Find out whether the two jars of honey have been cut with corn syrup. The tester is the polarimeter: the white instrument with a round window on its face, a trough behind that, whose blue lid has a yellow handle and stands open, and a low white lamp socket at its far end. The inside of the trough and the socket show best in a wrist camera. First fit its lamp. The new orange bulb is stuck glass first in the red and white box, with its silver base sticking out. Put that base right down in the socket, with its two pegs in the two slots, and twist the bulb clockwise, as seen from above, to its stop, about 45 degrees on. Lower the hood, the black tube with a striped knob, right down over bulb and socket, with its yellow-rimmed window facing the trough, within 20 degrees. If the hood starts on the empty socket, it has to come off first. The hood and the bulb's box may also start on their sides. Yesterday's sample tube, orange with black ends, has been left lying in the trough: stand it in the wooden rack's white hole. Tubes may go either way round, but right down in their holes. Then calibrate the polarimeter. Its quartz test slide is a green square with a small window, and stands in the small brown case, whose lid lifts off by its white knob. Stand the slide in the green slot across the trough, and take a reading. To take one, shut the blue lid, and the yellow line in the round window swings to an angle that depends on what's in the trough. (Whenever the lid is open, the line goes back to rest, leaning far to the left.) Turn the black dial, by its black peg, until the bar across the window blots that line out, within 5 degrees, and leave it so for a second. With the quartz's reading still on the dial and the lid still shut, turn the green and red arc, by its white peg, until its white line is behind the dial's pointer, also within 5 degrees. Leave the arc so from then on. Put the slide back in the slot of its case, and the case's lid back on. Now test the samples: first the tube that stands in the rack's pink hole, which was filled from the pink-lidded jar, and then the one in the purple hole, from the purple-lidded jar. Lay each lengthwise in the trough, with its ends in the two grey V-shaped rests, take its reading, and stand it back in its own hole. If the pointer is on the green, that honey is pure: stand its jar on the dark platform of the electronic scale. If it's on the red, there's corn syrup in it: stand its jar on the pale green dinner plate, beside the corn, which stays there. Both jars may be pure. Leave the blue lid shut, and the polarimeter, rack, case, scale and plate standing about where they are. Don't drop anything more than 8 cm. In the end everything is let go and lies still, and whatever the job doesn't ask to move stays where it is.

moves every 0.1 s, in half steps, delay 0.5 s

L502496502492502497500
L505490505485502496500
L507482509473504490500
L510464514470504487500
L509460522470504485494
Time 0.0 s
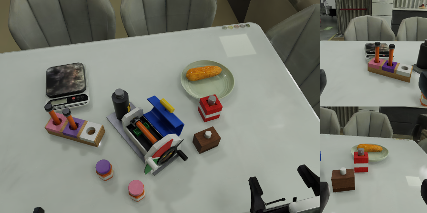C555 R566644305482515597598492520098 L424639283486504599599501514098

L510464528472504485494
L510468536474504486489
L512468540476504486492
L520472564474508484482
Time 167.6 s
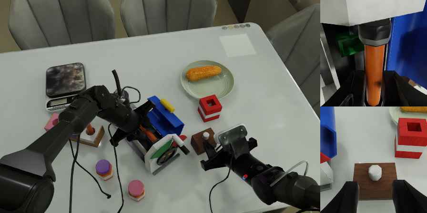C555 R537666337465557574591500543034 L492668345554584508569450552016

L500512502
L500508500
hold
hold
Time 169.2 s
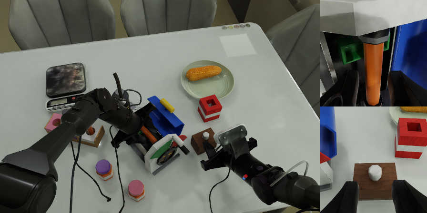C555 R537666337465557574591500543034 L492671345554584508569451552029

L459434491
L458422499514506502506
L464420508530514505506
L486428514549538512517
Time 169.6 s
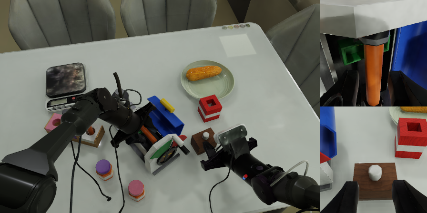C555 R537666337465557574591500543034 L492671345553584509570451552029

L503436519564558520514
L517444523573572526520
L528444525578580529514
L534446526580582531507
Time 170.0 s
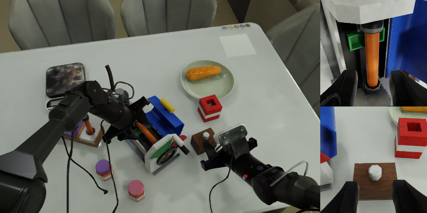C555 R537666337465557574591500543034 L487662345553584510571450550033

L536446526580582533500
L538450528578580533500
L538454530576576532500
L539468535566564529500
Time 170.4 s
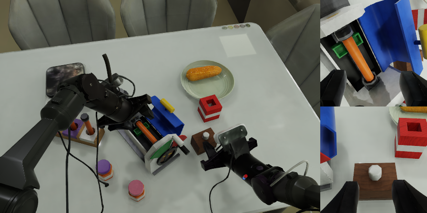C555 R537666337465557574591500543034 L487653347550585520585448508058

L538482539557552525500
L531498537538532516500
L523508534525516508500
L512502526516504503500
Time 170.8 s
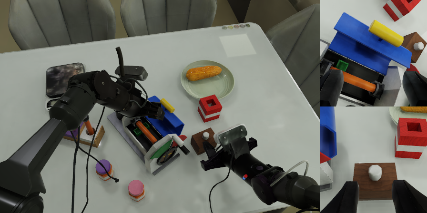C555 R537666337465557574591500543034 L494647349548583528581471449062

L504492523514500500500
L503484521512498498500
L501482518512498498500
L501482518511498498500
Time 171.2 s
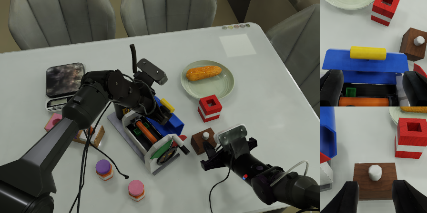C555 R537666337465557574591500543034 L500646352548581533563495423062

L501482518511498498500
L502486514509498497500
L500492510506498499500
L499496506
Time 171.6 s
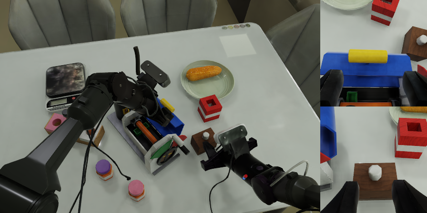C555 R537666337465557574591500543034 L500648353547581534562496422062

hold
hold
hold
L506508503
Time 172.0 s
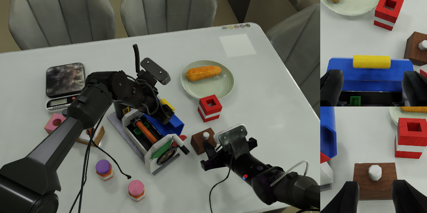C555 R537666337465557574591500543034 L501646355548580537563499422062

L513516508
L524532516
L531544523
L525540520
L518530515
L509514507
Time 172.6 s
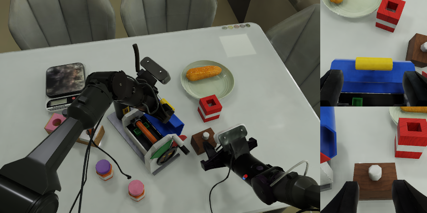C555 R537666337465557574591500543034 L501646356548579538563500422062

L505500505
hold
hold
L500498500500500500474
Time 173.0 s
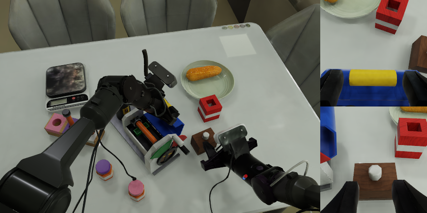C555 R537666337465557574591500543034 L505653359547580537562500422062

L500496500500500500474
L500498500500500500487
L500498500500500500489
L500498500500500500489
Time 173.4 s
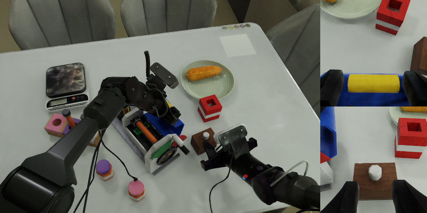C555 R537666337465557574591500543034 L506654359548579538562500422062

L500498500500500500489
L491494493
L480490483
L455488464
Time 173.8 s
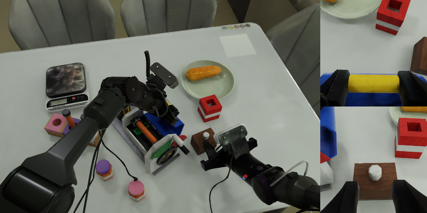C555 R537666337465557574591500543034 L506654360547580538562500422048

L434490447
L421508437
L415526434
L419554436498500500490
L424576441
L442588454
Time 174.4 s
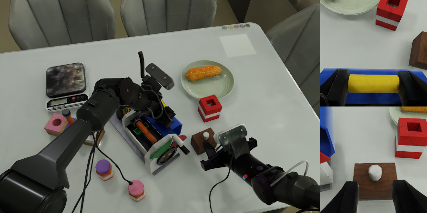C555 R537666337465557574591500543034 L502652356547580538562500422048

L457594465
L473576478
L486562486
L493542491
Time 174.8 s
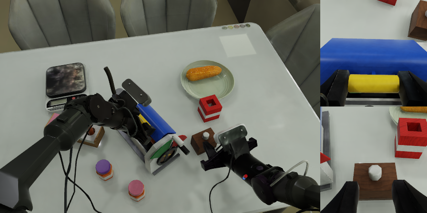C555 R537666337465557574591500543034 L488656345547580538562500422048

L495530493
L497524493
L499522494
L499522494
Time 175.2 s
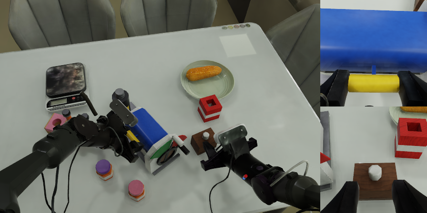C555 R537666337465557574591500543034 L481667340548579539562500422048

L497522493
L499518494
L501512496
L501506496
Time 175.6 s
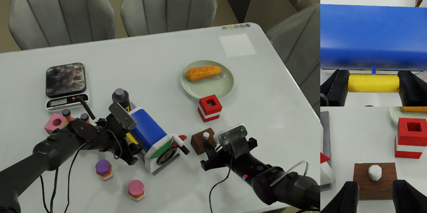C555 R537666337465557574590500543034 L481668339549578539562500422048

L501506496
R492496489504498503500 L501506496
R485494477505494505500 L501506496
R466486448515482510500 L501506496
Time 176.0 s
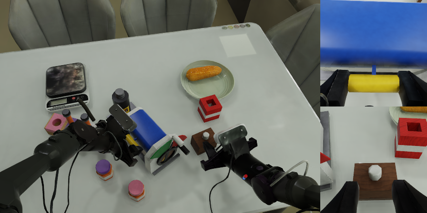C555 R537666337465557574590500543034 L480670339548579538562500422048

R445476426522472516500 L501506496
R428474432524466516500 L501506496
R421478447522466514500 L501506496
R439484476517478511500 L501506496
R460496496509488506500 L501506496
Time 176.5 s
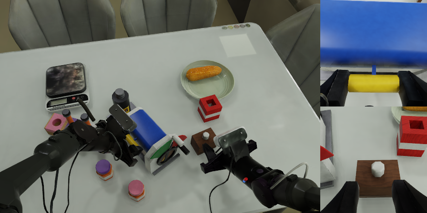C555 R536666335463556574590501544034 L480670339548579538562500422048

R479500503504494503500 L501506496
R489498504 L501506496
R489494504 L501506496
R489490504 L501506496
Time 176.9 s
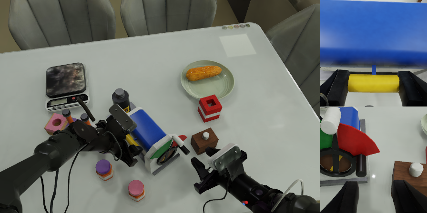C555 R526664325447544572581501559034 L480670339548579539562500422048

R491490505 L501506496
R491490505 L501506496
R493492505 L501506496
R495494503 L501506496
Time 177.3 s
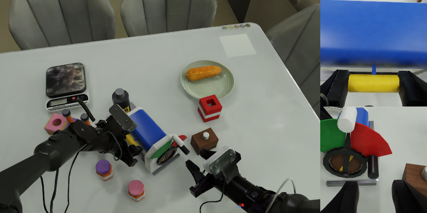C555 R523665324444543571579501562034 L480670339548579539562500422048

L501506496
L501506496
L501506496
R493504509 L501506496
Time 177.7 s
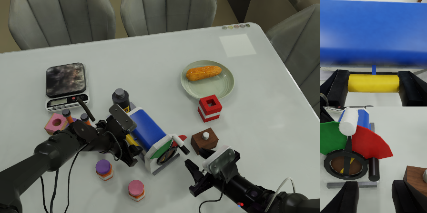C555 R523664325444542571578501562034 L480670339548579539562500422048

R485508516 L501506496
R473516530 L501506496
R465520541 L501506496
R470516538 L501504496
R477512529 L501506496
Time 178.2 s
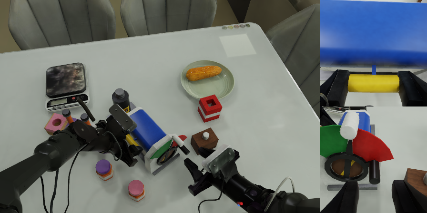C555 R522664325443542571578501562034 L480670339548579539562500422048

R490504515 L501506496
R495498505 L501506496
R500494502 L501506496
R500494502 L501506496
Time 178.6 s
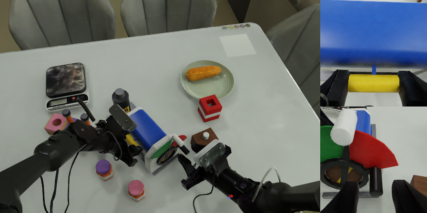C555 R518667330443542570578501563034 L480670339548579539562500422048

R502494502 L501506496
R502494502 L501506496
R502494502 L501506496
R502494502 L501506496
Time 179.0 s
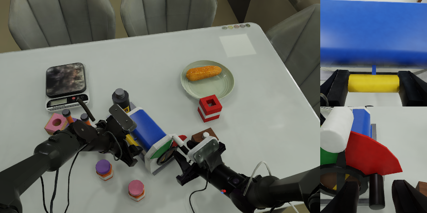C555 R515669333443543570578501563034 L480670339548579539562500422048

R500494500 L501506496
R500496500 L501506496
R500496500 L501506496
R500496500 L501506496
L501506496
L501506496
L501506496
L501506496
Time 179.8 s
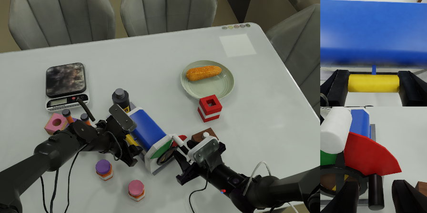C555 R516669333443543571578501562034 L480670339548579539562500422048

L501506496
R500500500498500500475 L501506496
R500500500498500500475 L501506496
R500502500498500500487 L501506496
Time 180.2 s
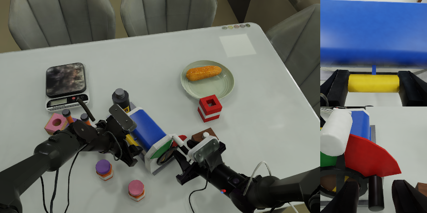C555 R515668333443542571578501562034 L480670339548579539562500422048

R500504500498500500494 L501506496
R500502498498500498494 L501506496
R498502498498500498494 L501506496
R505518497 L501506496
R509534495 L501506496
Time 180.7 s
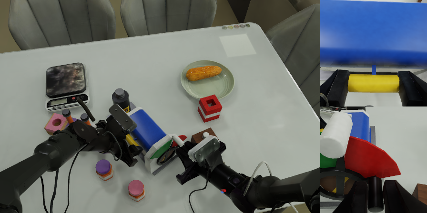C555 R515668333443542571578501562015 L480670339548579539562500422048

R509540497 L501506496
R507538497 L501506496
R502524498 L501506496
R500512500 L501506496
R498508498 L501506496
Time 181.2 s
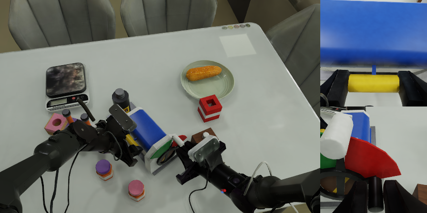C555 R516668333443542571578501562015 L480670339548579539562500422048

R498508498 L501506496
R498508498 L501506496
R500508498 L501506496
R500508498 L501506496
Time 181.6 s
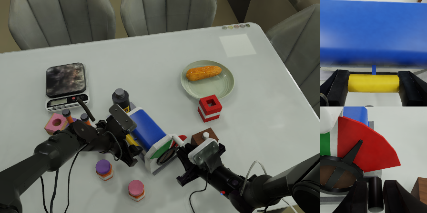C555 R516672334444542571578500562015 L480670339548579539562500422048

R500508498 L501506496
R500508498 L501506496
R500508500 L501506496
R500506500 L501506496
L501506496
L501506496
L501506496
L501506496
R500500500500500500516 L501506496
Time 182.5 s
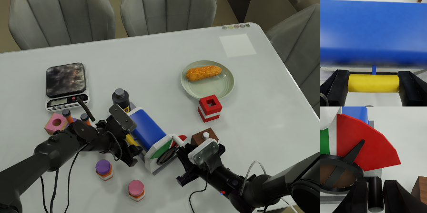C555 R516672334443542571578500562015 L480670339548579539562500422048

R500500500500500502516 L501506496
R500498500502500500510 L501506496
R500496500 L501506496
R500494500 L501506496
R500494502 L501504496
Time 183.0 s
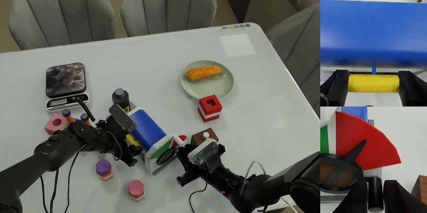C555 R516673334444542571579501562018 L480670339548579539562500422048

R507492493 L501506496
R515488484 L501506496
R528482466 L501506496
R537476455500500500500 L501506496
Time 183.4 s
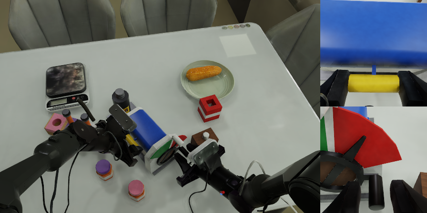C555 R516673333444543570579503562030 L480670339548579539562500422048

R535478461 L501506496
R525486470 L501506496
R515496480 L501506496
R510502487 L501506496
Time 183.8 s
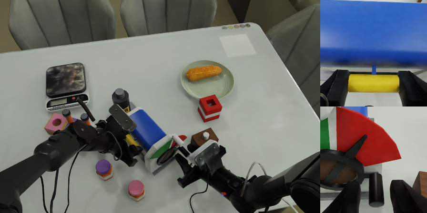C555 R517673332443543571578502562030 L480670339548579539562500422048

R507504493 L501506496
R507506495 L501506496
R507506495 L501504496
R507506495 L501506496
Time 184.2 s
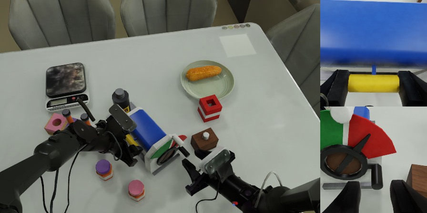C555 R521668326443541571578501562030 L480670339548579539562500422048

R505506495 L501506496
R505504497 L501506496
L501506496
L501506496
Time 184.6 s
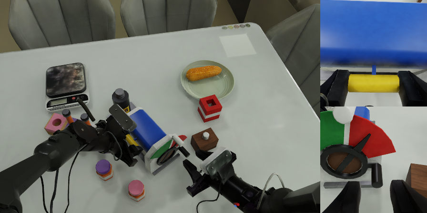C555 R521668326443541571578501562030 L480670339548579539562500422048

L501506496
L501506496
R513490506500504500500 L499492496
R527480510500508500500 L495478495
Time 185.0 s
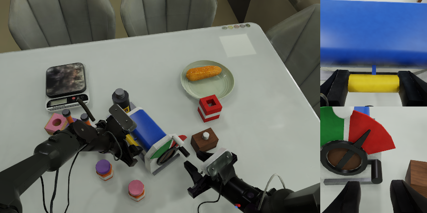C555 R522669325443542570578501562030 L480670339548579539562500422048

R560454532500524500500 L506452503
R587434552500536500500 L518428511500500500490
R612416571500546500500 L540412527
R623404580498552500500 L558408544
R612410571498546500500 L577426561
R598422556496538499500 L584454568
